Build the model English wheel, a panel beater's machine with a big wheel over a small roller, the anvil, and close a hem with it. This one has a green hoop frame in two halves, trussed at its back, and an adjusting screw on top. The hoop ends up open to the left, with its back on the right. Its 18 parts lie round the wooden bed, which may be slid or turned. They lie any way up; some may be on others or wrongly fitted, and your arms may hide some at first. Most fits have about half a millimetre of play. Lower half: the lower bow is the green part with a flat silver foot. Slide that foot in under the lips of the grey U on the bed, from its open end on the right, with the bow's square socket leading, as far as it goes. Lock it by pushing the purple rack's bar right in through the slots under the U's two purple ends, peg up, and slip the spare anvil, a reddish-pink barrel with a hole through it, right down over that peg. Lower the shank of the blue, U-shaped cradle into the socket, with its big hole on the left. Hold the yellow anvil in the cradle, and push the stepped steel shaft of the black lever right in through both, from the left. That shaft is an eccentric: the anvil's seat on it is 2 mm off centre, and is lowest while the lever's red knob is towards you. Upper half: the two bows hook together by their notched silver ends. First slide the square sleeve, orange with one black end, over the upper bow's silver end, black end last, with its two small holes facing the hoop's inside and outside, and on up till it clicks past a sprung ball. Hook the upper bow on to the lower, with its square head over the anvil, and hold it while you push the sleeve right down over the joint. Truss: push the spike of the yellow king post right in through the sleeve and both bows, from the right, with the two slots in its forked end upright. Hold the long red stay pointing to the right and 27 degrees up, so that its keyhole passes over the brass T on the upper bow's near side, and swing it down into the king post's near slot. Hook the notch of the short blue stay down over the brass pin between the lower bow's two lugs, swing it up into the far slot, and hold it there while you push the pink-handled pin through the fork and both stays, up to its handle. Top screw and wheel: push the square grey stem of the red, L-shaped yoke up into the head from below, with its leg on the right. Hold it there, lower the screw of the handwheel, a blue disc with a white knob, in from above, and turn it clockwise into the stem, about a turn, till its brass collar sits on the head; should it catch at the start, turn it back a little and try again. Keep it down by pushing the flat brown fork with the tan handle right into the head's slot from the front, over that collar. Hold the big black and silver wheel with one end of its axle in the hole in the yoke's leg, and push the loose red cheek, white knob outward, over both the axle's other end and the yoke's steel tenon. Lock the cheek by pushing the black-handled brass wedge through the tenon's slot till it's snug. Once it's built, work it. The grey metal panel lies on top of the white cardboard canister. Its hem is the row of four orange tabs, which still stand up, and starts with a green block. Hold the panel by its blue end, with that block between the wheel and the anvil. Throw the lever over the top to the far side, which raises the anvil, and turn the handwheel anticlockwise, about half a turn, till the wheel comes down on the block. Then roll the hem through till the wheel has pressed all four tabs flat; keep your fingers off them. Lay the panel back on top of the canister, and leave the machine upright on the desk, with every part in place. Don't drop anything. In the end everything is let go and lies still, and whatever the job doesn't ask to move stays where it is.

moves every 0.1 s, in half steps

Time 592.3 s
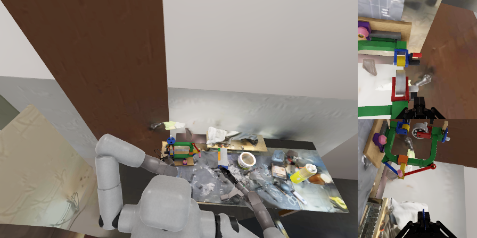C549 R572745363441506581485401496002e613707238 L486742378486574566402497482000e433640333

R470502495502502499498
R468502496
R468502496
R470502495
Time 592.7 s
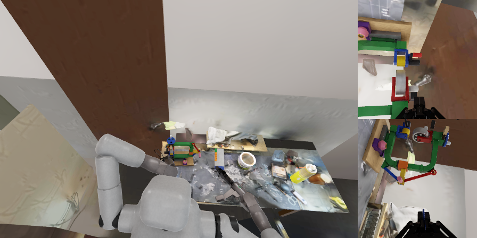C549 R566746362442506581484401496002e612707238 L486742378486574566402497482000e433640333

R471500497
R475500498
R473500498
R471500499502500499498
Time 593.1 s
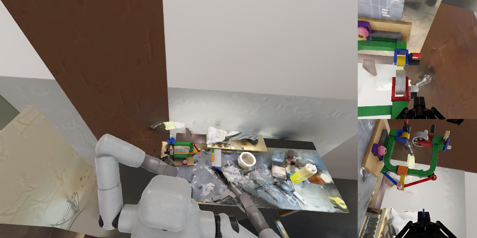C549 R561747362442506582484401495002e612707238 L486742378486574566402497482000e433640333

R467500499
R467500499
R469500498
R469500498502500499498
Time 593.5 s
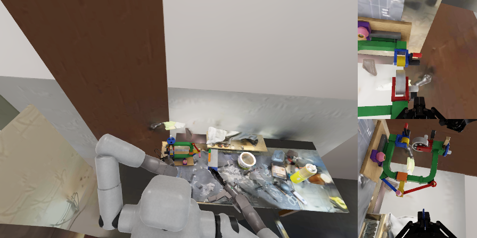C549 R555748362443506582483402495002e612708239 L486742378486574566402497482000e433640333

R469502498
R473500498
R473500498
R470500500
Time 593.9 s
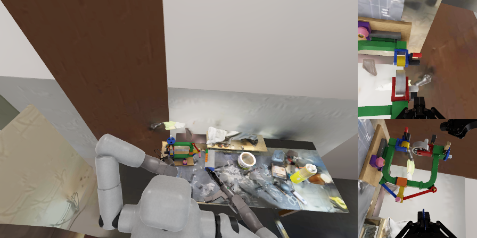C549 R550748361443506582483402495002e613709240 L486742378486574566402497482000e433640333

R467502499
R467500499501500502498e498514505
R469500498e497516503
R470498500
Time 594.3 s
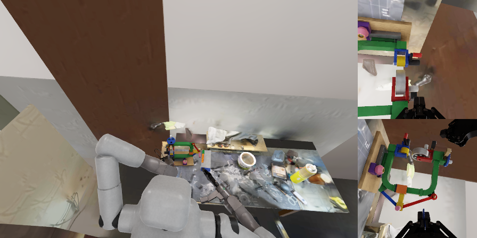C549 R544749361443505582484401495002e613711242 L486742378486574566402497482000e433640333

R470500500
R474500500
R474500500
R472502501
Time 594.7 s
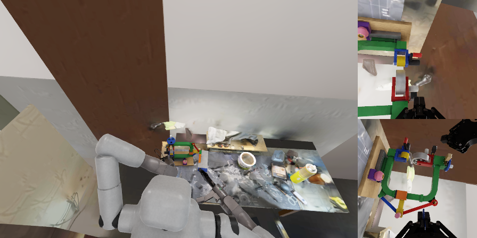C549 R539751361443505582483401495002e613714243 L486742378486574566402497482000e433640333

R470500500
R470500500501500502498
R470500500
R470500500
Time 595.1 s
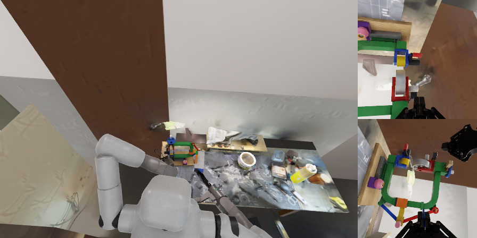C549 R533752361443506582484401495002e612717245 L486742378486574566402497482000e433640333

R470500500499500503498
R475498502
R475498502
R472500501501500502498
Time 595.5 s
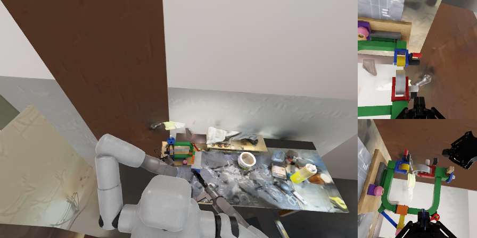C549 R528753361443506582484401497002e610722245 L486742378486574566402497482000e433640333

R470500500
R470500502502498504498
R472502501
R473504503499500503498
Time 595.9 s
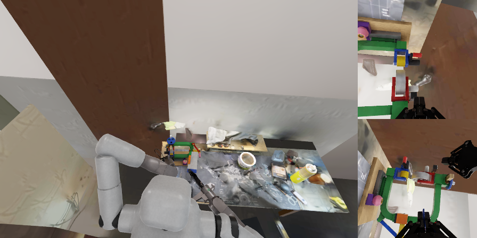C549 R522754360442505581486401497002e607727245 L486742378486574566402497482000e433640333

R472504501
R477500501
R477502501499498503498
R475504502
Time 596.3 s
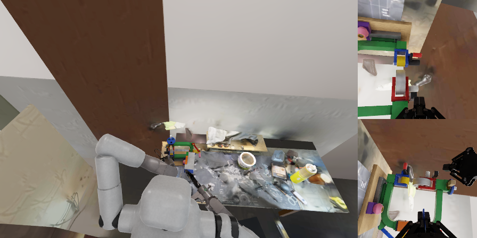C549 R516755360441506581487401498002e604732246 L486742378486574566402497482000e433640333

R472506501499498503498
R472506501500498504498
R472506501500498504498
R472506501
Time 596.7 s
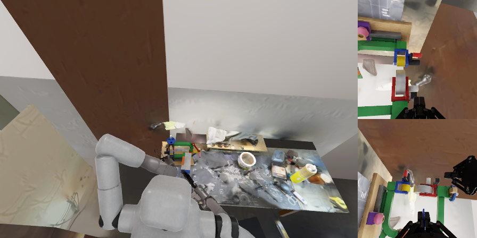C549 R511757360440505580489401498002e601736247 L486742378486574566402497482000e433640333

R472506501499498503498
R477504501
R477506501499498503498
R475508502497496503498
